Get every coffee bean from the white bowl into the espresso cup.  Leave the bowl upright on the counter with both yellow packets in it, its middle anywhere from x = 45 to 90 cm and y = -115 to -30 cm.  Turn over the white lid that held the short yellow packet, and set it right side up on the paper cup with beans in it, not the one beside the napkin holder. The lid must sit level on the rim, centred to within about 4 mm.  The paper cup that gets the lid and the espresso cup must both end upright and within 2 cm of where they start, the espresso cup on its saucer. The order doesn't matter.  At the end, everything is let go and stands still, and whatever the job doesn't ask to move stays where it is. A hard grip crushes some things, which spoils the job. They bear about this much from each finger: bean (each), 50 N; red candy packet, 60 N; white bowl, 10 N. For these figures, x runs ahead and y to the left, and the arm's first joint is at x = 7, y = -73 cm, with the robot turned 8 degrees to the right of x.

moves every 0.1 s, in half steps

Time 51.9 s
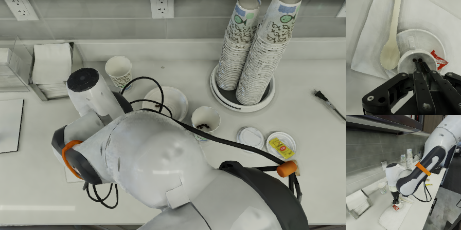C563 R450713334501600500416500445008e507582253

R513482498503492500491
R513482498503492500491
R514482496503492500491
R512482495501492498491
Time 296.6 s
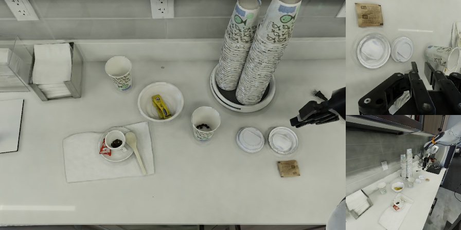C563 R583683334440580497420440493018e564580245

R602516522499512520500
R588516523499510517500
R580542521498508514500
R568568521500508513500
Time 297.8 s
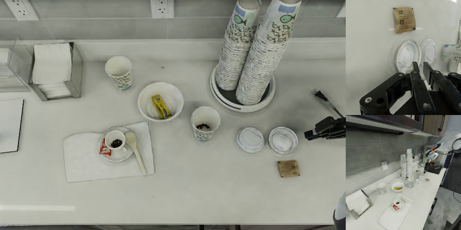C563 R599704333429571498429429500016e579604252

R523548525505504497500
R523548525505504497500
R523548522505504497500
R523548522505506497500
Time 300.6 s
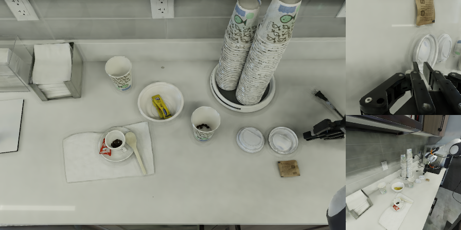C563 R602714337430572501428430500016e581613254

R495498496
R497500497
hold
hold
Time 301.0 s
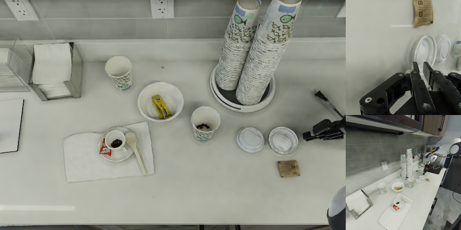C563 R602713336430571500429430500016e581612254

hold
hold
R492510501
R483518501
R480518502
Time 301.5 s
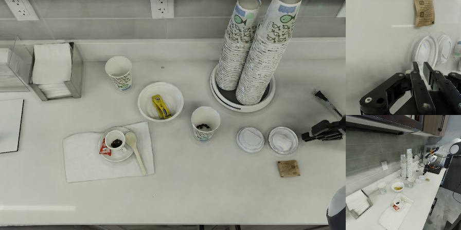C563 R601715336430572500428430500016e581612254

R477520502
R477516502
R483512501
R485510503
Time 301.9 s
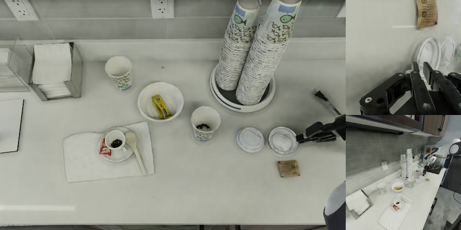C563 R598718336430572500428430500016e580611255

R486508501
R487508502
R486508504
R485510505
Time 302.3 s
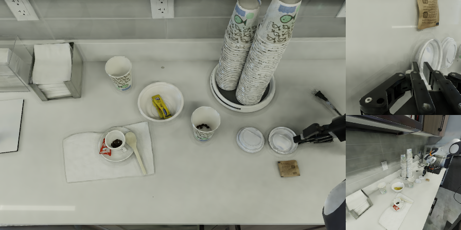C563 R596719336430572500428430500016e579611255

R486508504
R490504505
R493500505
R496498505
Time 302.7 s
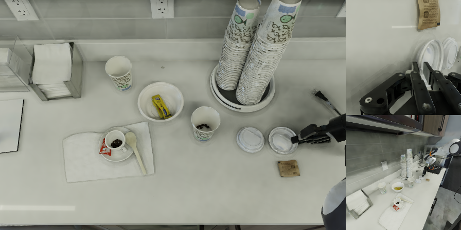C563 R595720336430572500428430500016e579611255

R498498506
R498498506
R498498506
hold
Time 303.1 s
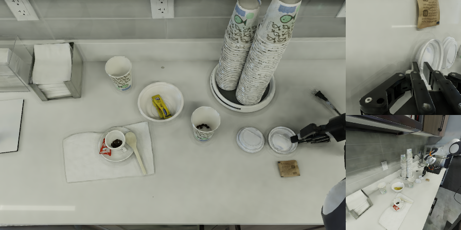C563 R595720336430572500428430500016e579610255

hold
hold
hold
hold
R501500498500502500484
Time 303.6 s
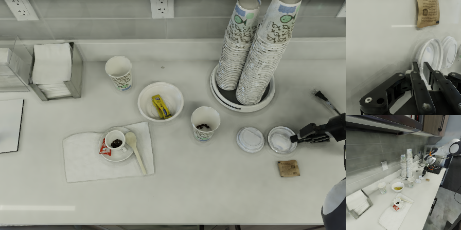C563 R594720336430572500428430500015e579610255

R501500498500502500484
R501500498500502500487
R501500498500500500493
R500500500500500500493
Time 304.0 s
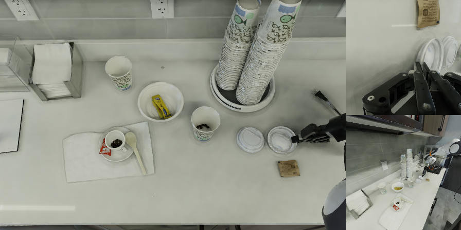C563 R595720336430572501428430500007e579610255

R500500500500500500493
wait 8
R500484497499500489493
R500466497498500475493
R495452490498500459493
R488438480496498449493
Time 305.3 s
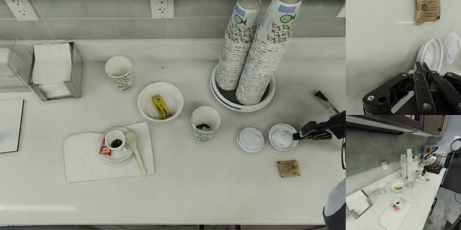C563 R596717338438578504421438499007e575603254

R480434468493498444493
R478434458491498443493
R479438451492500441493
R483442449492502441493
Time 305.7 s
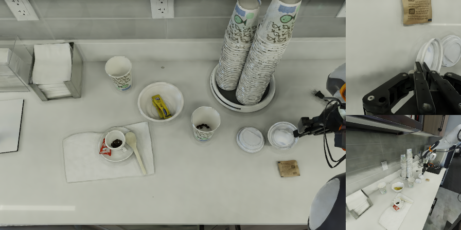C563 R593709336462592502407462498007e562585251

R482446448494502442493
R480448449495504444493
R477454449495504444493
R475458450498504443493
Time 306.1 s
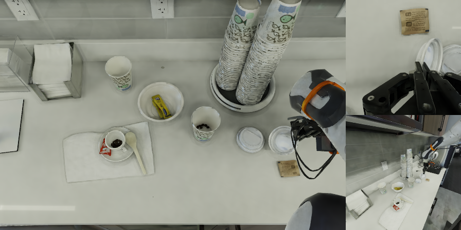C563 R590703331490599501401490499007e549572244

R472464450498502443493
R469468450500502445493
R468468452500504445493
R468468454501504446493
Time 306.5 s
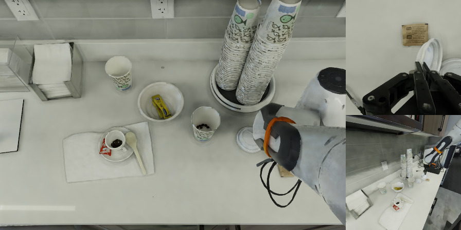C563 R584700323518598499402518498007e539565236

R468468457503504444493
R469468463504504446493
R470470467505504444493
R474472472505504444493
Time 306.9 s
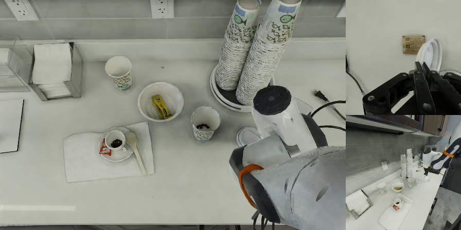C563 R577699316543590500410543497007e533561231

R478472473504506443493
R483468477504508440493
R486466483505506439493
R488464487505506436493
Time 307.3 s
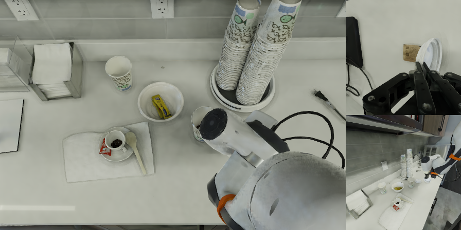C563 R569699309564577500423564496007e527561229

R488468492505506436493
R486474501506504434493
R485486511507504433493
R484496518509502431493
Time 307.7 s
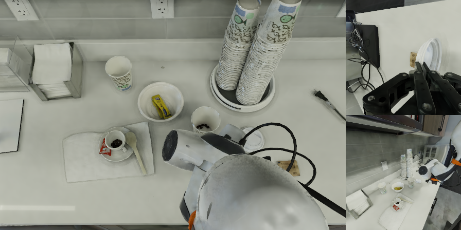C563 R564698302581559498441581496007e518563232

R483504530508500428493
R483506541509500431493
R488502551510500445493
R489502553510500451493
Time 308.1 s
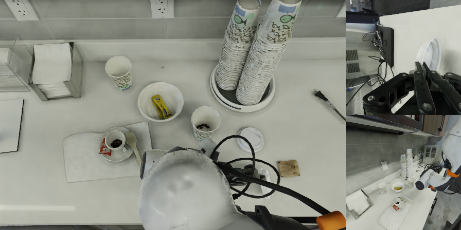C563 R561702300593537499463593495007e506572241

R490498549511500457493
R488494545510502461493
R485494542510502464493
R486496541511502472493
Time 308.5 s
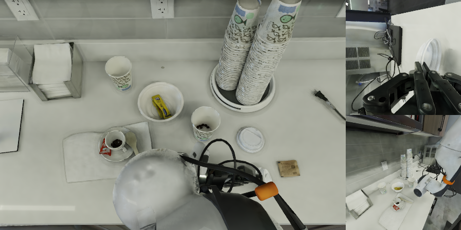C563 R560704301597524500476597494007e499579246

R489498541511502478493
R492500538511504483493
R495496537510504485493
R493492536512504486493
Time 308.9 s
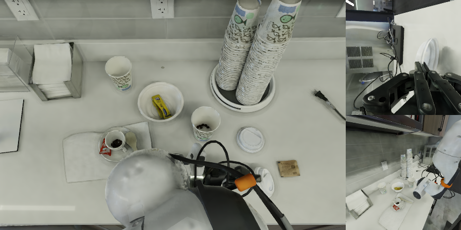C563 R559706301598521500479598495006e497583248

R493490536510502488494
R493490533510502488494
R493490533511502491494
R493490533511502491494
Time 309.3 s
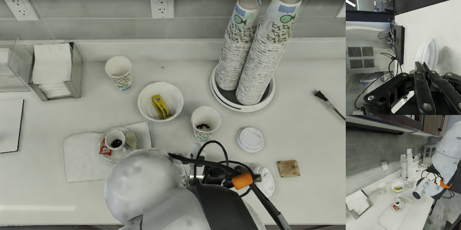C563 R559706302598520500480598496006e496584249

R491490532509502489494
R492490528506500492494
R492492522504500495494
R495494512
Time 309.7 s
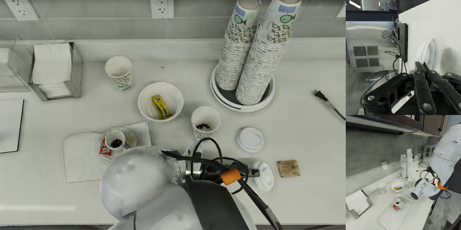C563 R558705306599516500484599499006e494586250

R499494504
R501496498
R503496497
R503498497
R503498497
R503498497
R501498496
R501498496
R503498497
R501498496
R501498496
R503498497
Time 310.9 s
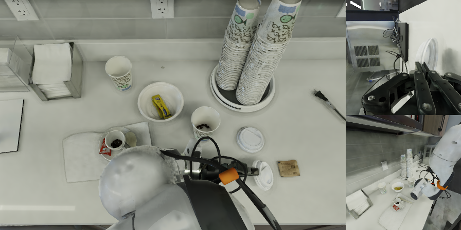C563 R558705306599515500485599499006e494587250

R503498497
hold
hold
hold
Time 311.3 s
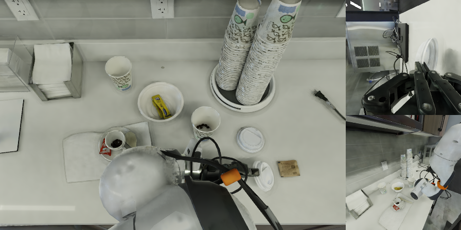C563 R558705306599515500485599499006e494586250

hold
hold
R500502503500500500514
R500502503500500500512
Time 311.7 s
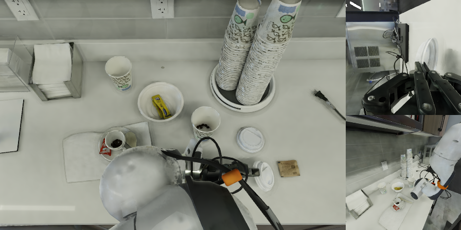C563 R558704305599516499484599499011e494586250

R500502503500500500511
hold
hold
hold
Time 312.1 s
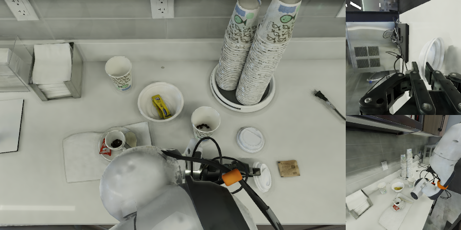C563 R559704305599516499484599499017e495586250

hold
R499502502
R499502502
R499502502
R499502502
R499502502
R490508502500500513500
R482512503501500524500
R473516501502500538508
R470518495500500547508
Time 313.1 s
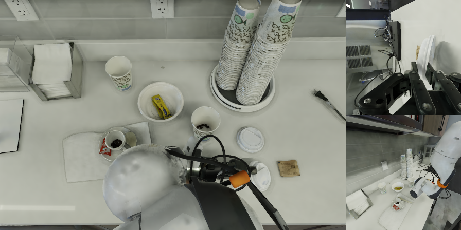C563 R556708308597526501474597500023e497584249

R472522487500502552510
R474526481499502554500
R476530479499502554508
R474532478499500554500
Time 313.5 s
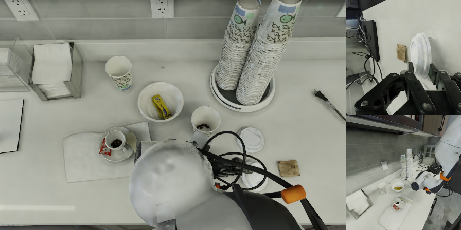C563 R553713309586550501450586501032e505576246

R464522477497500553505
R453512475497500553500
R450492476497500553506
R453476478497500553500
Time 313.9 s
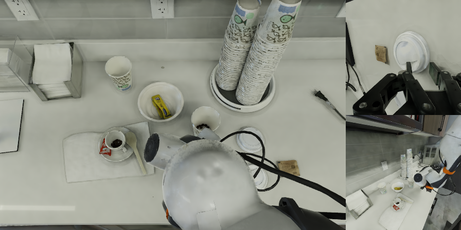C563 R547716309570571501429570501038e513570242

R467460477497500553511
R481450476497500553508
R498454475499500554516
R509462474499500554510
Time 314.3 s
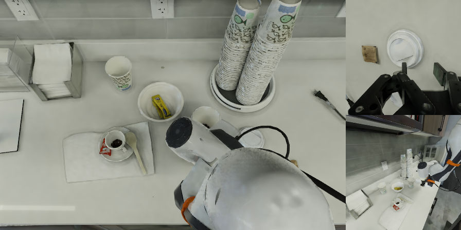C563 R545710309549587500413549501054e523563234

R523478473499498554518
R532490472498498551511
R522500474499498536509
R519504477498498530511
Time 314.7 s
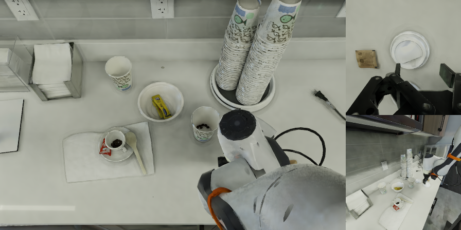C563 R552708308527596501404527502070e531560228

R510506479498496527511
R504508483497496529509
R506506484498496524500
R506506484497498521509
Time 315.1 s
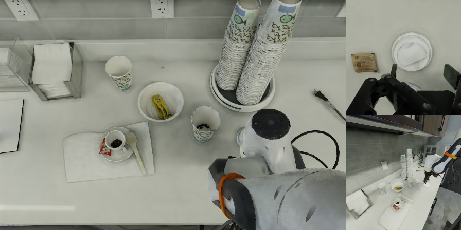C563 R555708308514599501401514501080e534560228

R503506484499498520509
R502506486499498520508
R502504488499498520500
R499504489498498514500
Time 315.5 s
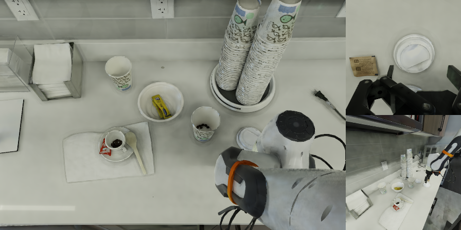C563 R557709307505600502400505501088e536560228

R495504490497498510500
R488502492498498506500
R484502494496498505500
R481502494
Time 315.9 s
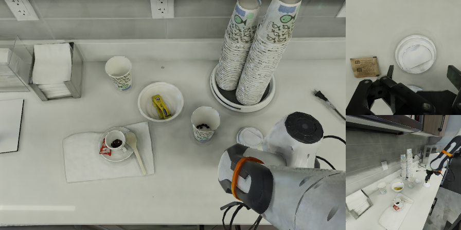C563 R558709307503600502400503501088e536560227

R484502494
R487502494
R494502492
R498502493
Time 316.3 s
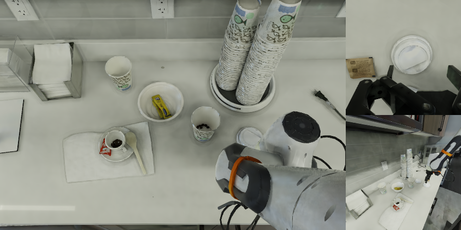C563 R556709306502600501400502500088e536560228

R500500494
hold
hold
hold
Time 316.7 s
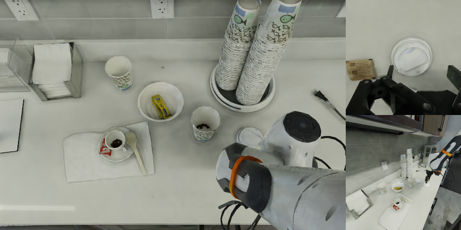C563 R556709306501600500400501500088e536560228

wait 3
R505520504
R510536506
R510538506
R513550509
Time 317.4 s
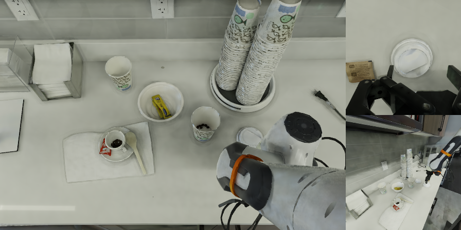C563 R557711305500600499400500500088e537561229

R514554514
R514554517
R513554516
R510548516
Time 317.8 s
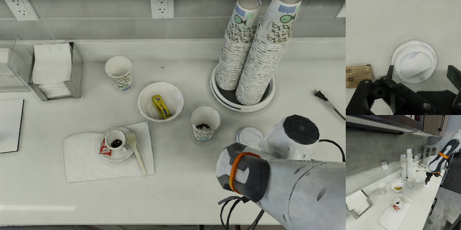C563 R557715305500600498400500500088e537563233

R508544515
R508540515
R508538515
R510538513
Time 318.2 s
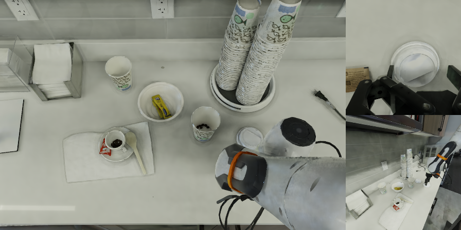C563 R557719305500600498400500500088e537564236

R510534513
R510530513
R510524513
R508520512
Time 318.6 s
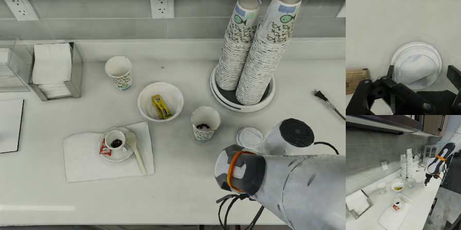C563 R557720305500600498400500500088e538565237

R508518512
R508518512
R506518508
R505514504
